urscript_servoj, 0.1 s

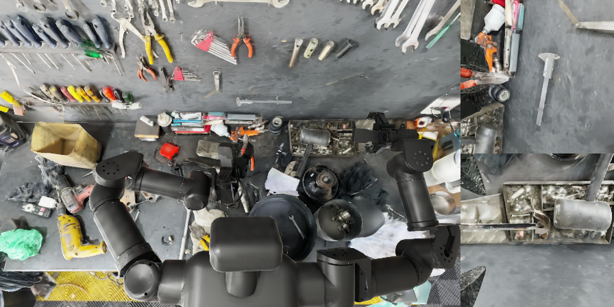R joints -24 -68 17 -91 20 7 65, 543 -509 216, 48 0 -88, 88 0 48, 95. L joints 94 143 68 -133 101 -25 75, 461 -23 266, 81 -27 -51, -15 -95 27, 19. Camera 55 19 1273, 34 1 -94, 1 -100 -1
servoj([-0.4276, -1.1947, 0.2890, -1.5881, 0.3468, 0.1191, 1.1397]) # right
rq_move(0) # right
servoj([1.6377, 2.4877, 1.1941, -2.3269, 1.7714, -0.4436, 1.3036]) # left
rq_move(205) # left

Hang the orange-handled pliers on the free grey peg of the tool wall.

servoj([1.6291, 2.3631, 1.3694, -2.2440, 1.5614, -0.3530, 1.2271]) # left
rq_move(255) # left
